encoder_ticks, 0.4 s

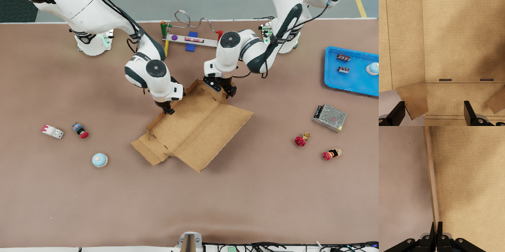R joints 22 30 23 -116 -20 142 -74, 423 -104 46, 0 0 -100, 74 67 0, 4. L joints -25 13 -23 -140 18 152 -19, 331 166 62, 4 2 -100, -69 -72 -4, 85. Camera 875 20 1044, -35 -1 -94, 0 100 -1
2298,2384,2306,731,1825,3660,1207,4,1765,2193,1787,457,2250,3777,1836,85

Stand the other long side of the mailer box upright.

2307,2402,2293,732,1818,3678,1234,0,1743,2219,1771,480,2227,3760,1822,85
